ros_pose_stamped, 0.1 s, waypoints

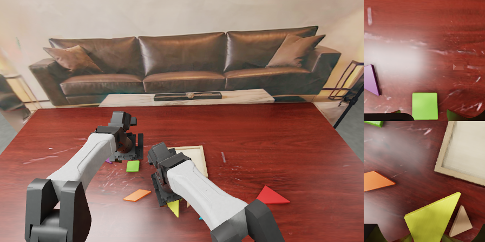R 374 7 48, 29 12 -95, 36 -93 0, 47. L 542 184 51, 49 3 -87, 7 -100 1, 74. Camera 72 -33 702, 73 1 -68, 1 -100 -1
right_pose: {position: {x: 0.3742, y: 0.0073, z: 0.0477}, orientation: {x: -0.971, y: -0.180, z: -0.154, w: 0.031}}
right_gripper: {position: 0.0466}
left_pose: {position: {x: 0.5421, y: 0.1843, z: 0.0513}, orientation: {x: -0.966, y: -0.036, z: -0.256, w: 0.007}}
left_gripper: {position: 0.0740}

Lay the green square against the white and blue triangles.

right_pose: {position: {x: 0.3760, y: 0.0112, z: 0.0412}, orientation: {x: -0.969, y: -0.186, z: -0.157, w: 0.036}}
right_gripper: {position: 0.0357}
left_pose: {position: {x: 0.5449, y: 0.1842, z: 0.0552}, orientation: {x: -0.965, y: -0.033, z: -0.259, w: 0.003}}
left_gripper: {position: 0.0737}
